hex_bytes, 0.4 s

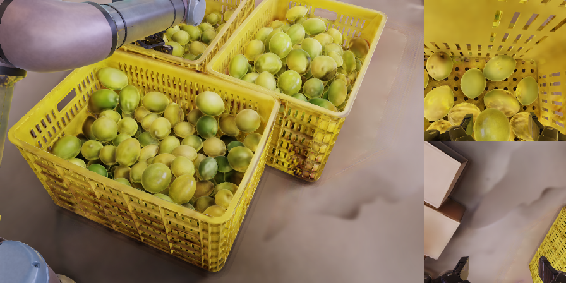R 574 407 362, 11 88 46, -97 0 25, 87. L -194 731 919, -18 98 -9, -91 -13 40, 72. Camera 828, 1 76 64, 100 -1 0

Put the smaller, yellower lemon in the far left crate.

80080080080080080000289C8932EC8008008002B5
